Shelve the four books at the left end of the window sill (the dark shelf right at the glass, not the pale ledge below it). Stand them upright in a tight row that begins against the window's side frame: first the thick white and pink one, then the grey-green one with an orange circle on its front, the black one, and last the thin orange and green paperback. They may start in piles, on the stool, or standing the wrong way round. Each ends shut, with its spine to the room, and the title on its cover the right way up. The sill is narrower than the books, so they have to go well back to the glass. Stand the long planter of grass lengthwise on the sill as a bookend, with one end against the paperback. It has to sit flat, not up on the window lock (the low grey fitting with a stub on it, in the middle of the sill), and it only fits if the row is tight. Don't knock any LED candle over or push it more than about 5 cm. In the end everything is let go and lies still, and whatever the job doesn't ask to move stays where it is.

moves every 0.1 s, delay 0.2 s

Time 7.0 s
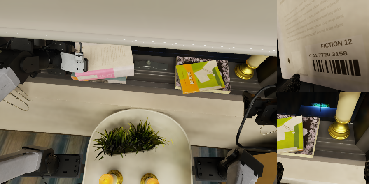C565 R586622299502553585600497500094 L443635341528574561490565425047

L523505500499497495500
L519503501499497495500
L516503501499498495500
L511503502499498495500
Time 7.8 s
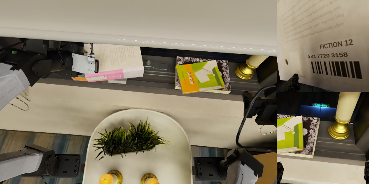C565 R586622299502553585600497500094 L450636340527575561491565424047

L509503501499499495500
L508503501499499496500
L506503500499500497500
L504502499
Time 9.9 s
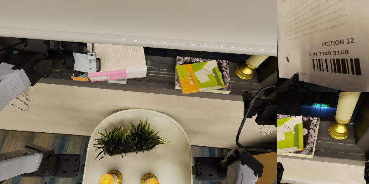C565 R586622299502553585600497500094 L452635340533573560496564423047

L492501448511494505500
L509506458518492508500
L519498477526489509500
L528488498534484508500
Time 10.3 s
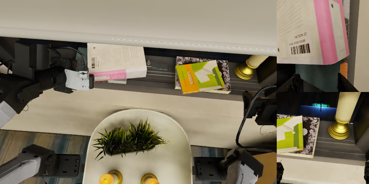C565 R586622299502553585600497500094 L452634323536569563494569428047

L532484510537480507500
L533478518541474504500
L535470522544470499500
L534467521543467494540
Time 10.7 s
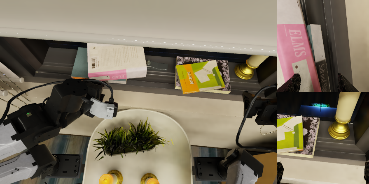C565 R586622299502553585600497500094 L471639312536556574481583447047

L532462517542465489540
L526458518538464485524
L523458518534465483500
L513455523527469482500
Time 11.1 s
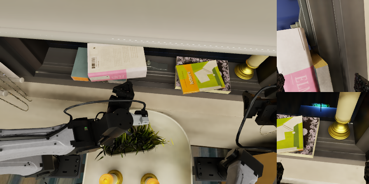C565 R586622299502553585600497500094 L490645312524531592480594473086

L502459524520473483500
L490463521513478487500
L486469517509482491500
L483477514506484495500
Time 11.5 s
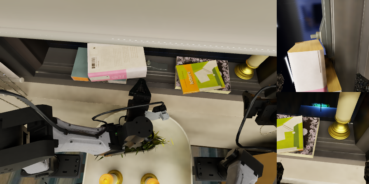C565 R586622299502553585600497500094 L501641316511508599493599492088

L483483512504486497500
L485487510503487499500
L486488509502487499500
L486489509502487500500
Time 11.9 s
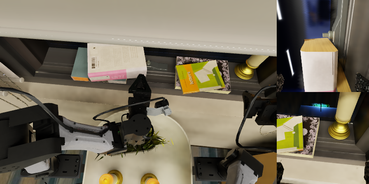C565 R586622299502553585600497500094 L500637318508503600499600497088

L486489509502487500500
L486492507501489501500
L488497504501492501500
L491499501500494502500
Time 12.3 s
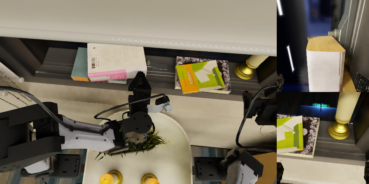C565 R586622299502553585600497500094 L499635319503502600501600498088

L495500500500497501500
L498500500
hold
hold
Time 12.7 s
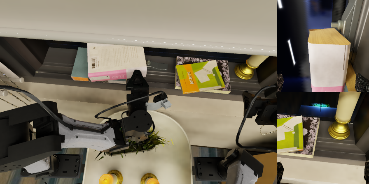C565 R586622299502553585600497500094 L497634320497501600500600499088

hold
L501500503
L501500507
L503500517500501500506
L505500525501503499506
L507501530501504499500
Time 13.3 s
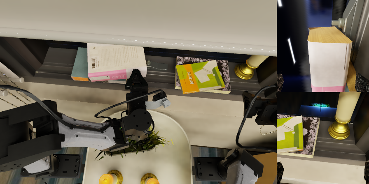C565 R586622299502553585600497500094 L496634321495501600501600499089

L508501530501506499500
L510497526501506497500
L511496522502507497500
L511497514502506497500
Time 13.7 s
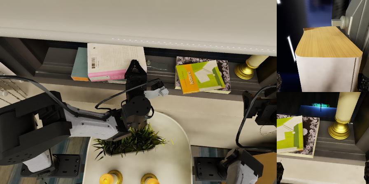C565 R586622299502553585600497500094 L494635331492502600499600498093

L510499509501506498500
L510498504501506497460
L509496503501505497460
L508496502502504497461
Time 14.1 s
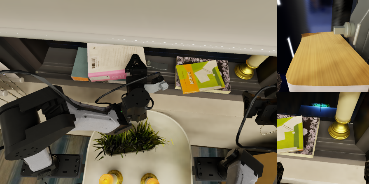C565 R586622299502553585600497500094 L495636336494502600499600498084

L507492501502504495480
L507492501502504495481
L507492502502504495481
L507491501502504495490
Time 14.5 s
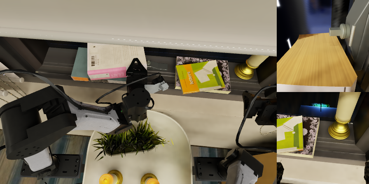C565 R586622299502553585600497500094 L495637336494502600498600498056

L507491501502504495490
L507488501502504496490
L507484501502504496490
L507477501502504496490
L507470501502504496490
L507462499502504496490
L506454498502503496490
L500445493503501495490
L492439488503499494490
L475432483503499491490
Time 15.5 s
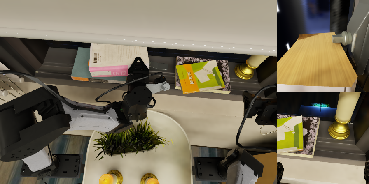C565 R586622299502553585600497500094 L498635336500504600496600496056

L460429480503499488490
L439431482503502481490
L421441485502504477490
L410456492502505471490
